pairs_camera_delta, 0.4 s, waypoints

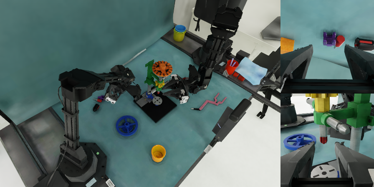R 113 -11 898, -96 16 -23, -27 -77 57, 27. L -172 5 972, -59 40 70, -14 80 -59, 45. Camera 824, 0 -60 -80

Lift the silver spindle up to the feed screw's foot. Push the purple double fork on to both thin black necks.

R: position x=-14 y=+3 z=-4 rotation rx=+0.2 ry=-0.1 rz=+0.0 grip=-1 | L: position x=-17 y=+15 z=+15 rotation rx=-0.5 ry=-0.8 rz=+0.1 grip=-1
